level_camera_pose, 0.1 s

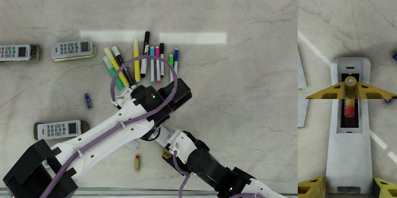R 57 834 34, -57 67 47, 64 0 77, 44. L -20 806 98, -10 99 4, 64 3 77, 9. Camera 847, -1 98 20, 100 1 0
R514708259443567547564500577044 L495701275490599504564503577009

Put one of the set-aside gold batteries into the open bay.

R514708259443567547564500577034 L496704275492600505564501577004
